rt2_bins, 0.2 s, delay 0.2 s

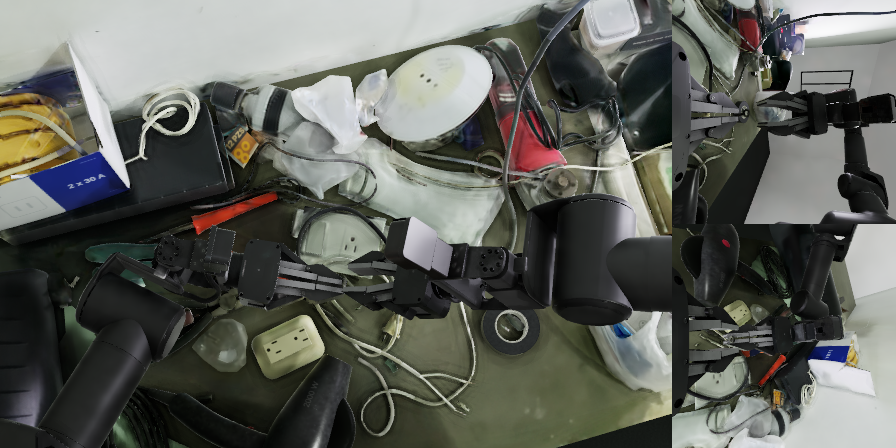R 370 -65 179, 31 71 -64, 88 -46 -9, 25. L 380 -34 127, -41 -91 -8, -91 41 2, 5. Camera 180 17 1199, 25 -7 -96, -26 -96 0

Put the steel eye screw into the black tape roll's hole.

0 128 128 128 128 128 128 195 127 126 130 128 128 128 255
